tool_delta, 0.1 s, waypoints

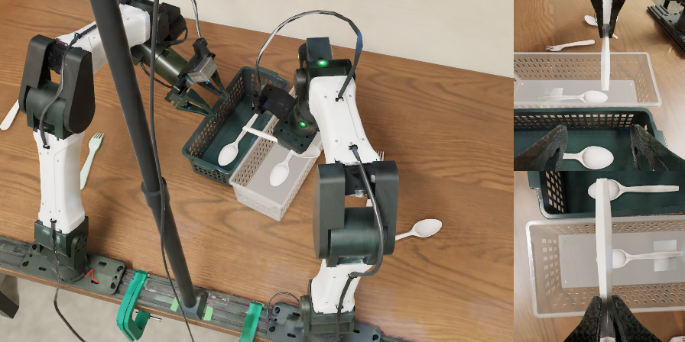R 55 800 584, -30 93 20, 50 -3 86, 10. L -77 786 664, 77 50 -39, -46 2 -89, 49. Camera 977, 0 84 54, 100 0 0

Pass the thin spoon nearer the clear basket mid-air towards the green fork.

R501501499500500501490 L509504516497506502501
